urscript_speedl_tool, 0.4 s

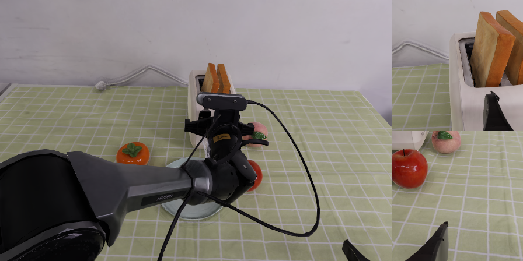R 309 401 165, -12 37 92, 99 0 13, 100. L 52 344 446, -4 17 99, 100 9 2, 34. Camera 532, 1 68 74, 100 -2 0

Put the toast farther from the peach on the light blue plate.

speedl(in_tool([0.000, 0.000, 0.000, 0.00, 0.00, 0.00]), a=5) # right
rq_move(0) # right
speedl(in_tool([-0.004, -0.002, 0.001, 0.01, -0.01, 0.00]), a=5) # left
rq_move(183) # left
